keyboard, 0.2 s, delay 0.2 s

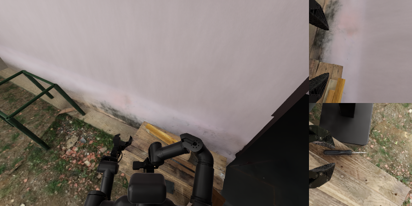R -55 1163 356, -25 97 -3, -10 1 99, 38. L -236 1078 669, 16 28 95, 98 1 -17, 95. Camera 1232, 1 71 70, 100 -2 0

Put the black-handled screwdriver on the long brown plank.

R> a6 f17 s6 x2
